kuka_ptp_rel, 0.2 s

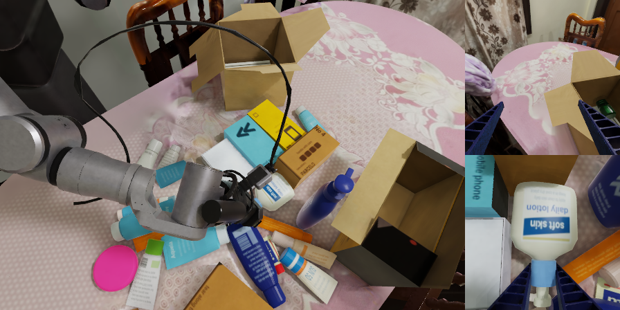R joints -48 -50 18 -36 -79 56 -151, 537 -438 22, 50 23 -83, 54 -83 10, 30. L joints -23 11 11 -128 18 70 92, 537 208 298, 95 -17 -27, -17 -98 2, 103. Camera 453 -614 682, 5 45 -89, 100 -9 1

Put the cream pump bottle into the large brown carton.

R: PTP_REL {A1 2.67, A2 -3.62, A3 -0.03, A4 -8.48, A5 0.50, A6 2.28, A7 5.86}
R: GRIP(0.0)
